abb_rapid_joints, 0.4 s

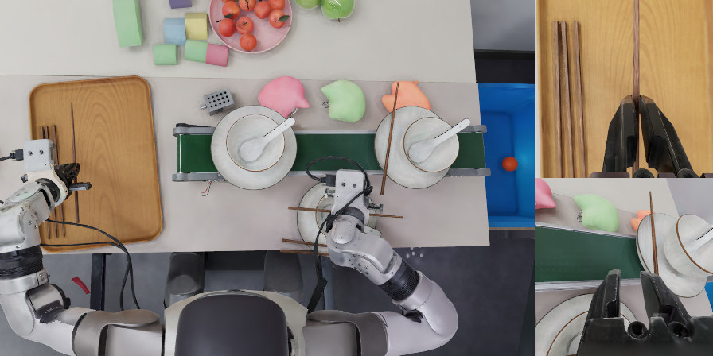R joints -8 -72 12 -46 93 41 -70, 260 -239 150, 75 -32 -58, -11 -92 37, 17. L joints -13 65 12 8 -66 67 -5, 282 326 81, 53 -8 -84, 9 -98 15, 5. Camera 162 1 934, 12 -8 -99, 0 -100 8
T_ROB_R: MoveAbsJ [-8.2,-71.6,12.0,-45.8,92.7,41.0,-70.3], vmax, fine, tool0;
T_ROB_R: g_MoveTo 16.9;
T_ROB_L: MoveAbsJ [-13.2,64.8,11.8,8.5,-65.6,67.5,-5.0], vmax, fine, tool0;
T_ROB_L: g_MoveTo 4.9;

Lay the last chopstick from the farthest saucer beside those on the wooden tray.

T_ROB_R: MoveAbsJ [-0.1,-76.7,7.1,-45.8,92.8,40.7,-70.4], vmax, fine, tool0;
T_ROB_R: g_MoveTo 18.1;
T_ROB_L: MoveAbsJ [-8.4,66.2,10.1,10.1,-60.4,63.2,-6.5], vmax, fine, tool0;
T_ROB_L: g_MoveTo 0.0;
